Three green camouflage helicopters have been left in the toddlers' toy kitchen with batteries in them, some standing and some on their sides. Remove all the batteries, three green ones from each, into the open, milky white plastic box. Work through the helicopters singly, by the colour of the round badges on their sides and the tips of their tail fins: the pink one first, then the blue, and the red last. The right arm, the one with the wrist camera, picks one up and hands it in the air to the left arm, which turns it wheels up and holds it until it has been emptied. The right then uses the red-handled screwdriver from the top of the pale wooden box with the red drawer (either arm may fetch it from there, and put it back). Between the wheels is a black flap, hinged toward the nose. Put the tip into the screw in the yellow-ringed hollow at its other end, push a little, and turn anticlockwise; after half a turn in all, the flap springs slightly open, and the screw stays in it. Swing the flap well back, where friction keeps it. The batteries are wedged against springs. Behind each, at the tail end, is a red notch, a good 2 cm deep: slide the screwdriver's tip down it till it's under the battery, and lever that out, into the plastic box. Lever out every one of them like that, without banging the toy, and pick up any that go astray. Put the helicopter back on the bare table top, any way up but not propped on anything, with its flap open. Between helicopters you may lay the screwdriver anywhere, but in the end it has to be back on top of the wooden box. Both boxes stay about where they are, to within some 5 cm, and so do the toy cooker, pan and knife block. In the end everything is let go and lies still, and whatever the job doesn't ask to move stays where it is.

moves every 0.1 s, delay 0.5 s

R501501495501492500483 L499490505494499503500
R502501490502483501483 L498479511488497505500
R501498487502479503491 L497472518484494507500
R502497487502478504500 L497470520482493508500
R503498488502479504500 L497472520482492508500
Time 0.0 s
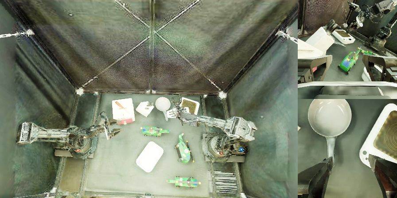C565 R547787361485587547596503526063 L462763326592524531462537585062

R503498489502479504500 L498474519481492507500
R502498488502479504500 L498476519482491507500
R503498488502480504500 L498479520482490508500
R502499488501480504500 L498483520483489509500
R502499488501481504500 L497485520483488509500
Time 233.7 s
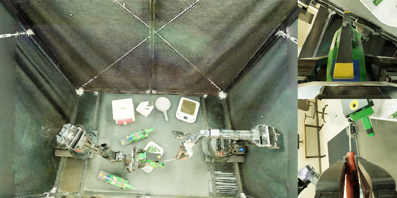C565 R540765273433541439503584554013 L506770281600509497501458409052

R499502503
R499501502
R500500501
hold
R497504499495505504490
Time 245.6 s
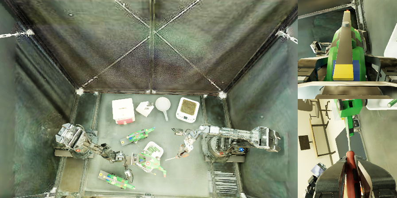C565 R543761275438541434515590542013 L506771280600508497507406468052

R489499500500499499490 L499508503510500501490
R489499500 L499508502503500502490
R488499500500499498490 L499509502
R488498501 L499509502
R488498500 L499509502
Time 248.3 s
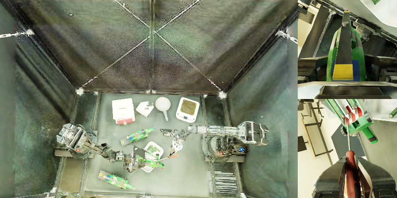C565 R528763274443549433525587542013 L506770281600509496500457410052

R500502498500503507490
R501504496500506513490
R503507496499509516490
R504507497498510516490
R504507497497511516490
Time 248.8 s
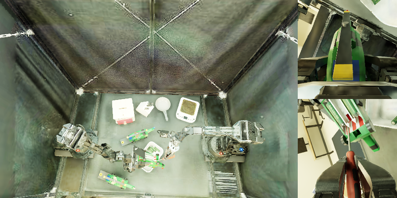C565 R524765273442548434525587542013 L506770281600509496500457410052

R504506498497511516490
R503507498497511515490
R503509498496510515490
R503509498496510515490
R504509498497510515490
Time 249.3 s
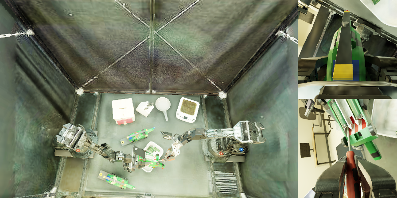C565 R523768272428535440508590542013 L506770281600509496500457410052

R503509498497510516490
R503509498498510516490
R504507500498507510490
R506504501499503504490
R515504501500500500490
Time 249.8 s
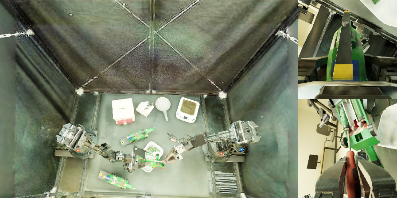C565 R521770270414513451490590541013 L506770281600509496500457410052

R524505501501499498490
R534503501501499497490
R540501500501498496490
R543496504501495492490
R545492507501493487490
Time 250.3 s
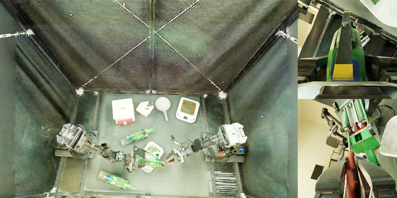C565 R520772269409497459479589540013 L506770282600509496500457410052

R536494509502495488490
R522499509503496491490 L500500500478497500490
R512504507503496492490 L500501500456495502490
R507503508502497493490 L500500499444494502490
R504500507502497494490 L500501498442494502490
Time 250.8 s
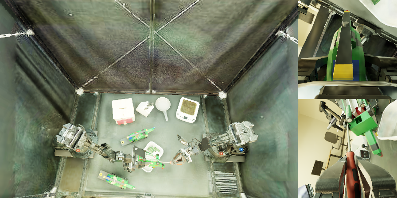C565 R533771269411503455484591539013 L506770282600509496500457410052

R502499507502496494490 L500500497442494502490
R500498508502496494490 L500499497441494502490
R500498508502497494490 L500498497441495502490
R500497508502497494490 L501497497441495502490
R501498507502496494490 L501496497441494501490
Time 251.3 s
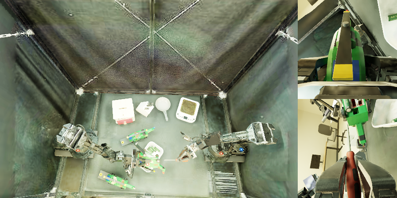C565 R541769272415515450494592538013 L506772281600510497507417445052

R500498508502496494490 L501495497441494501490
R501498508502496494490 L501494497463496500490
R501497508501496494490 L501493497485499499490
R500497508501497494490 L501493497496500499490
R500497508501497494490 L501494497
